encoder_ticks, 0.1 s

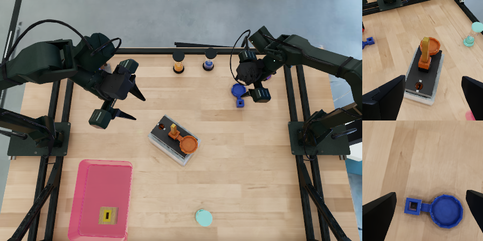R joints -48 84 54 -46 -26 -59, 170 -218 100, -12 46 -88, 98 20 -2, 67. L joints 17 77 85 -58 27 28, 15 113 300, -27 -66 -70, -93 37 0, 55. Camera -226 -8 932, 31 0 -95, 0 -100 -1
1505,3002,2663,1523,1756,1374,67,2240,2926,3015,1388,2351,2364,55

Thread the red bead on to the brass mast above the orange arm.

1356,2973,2581,1529,1710,1259,67,2240,2926,3015,1388,2351,2364,55
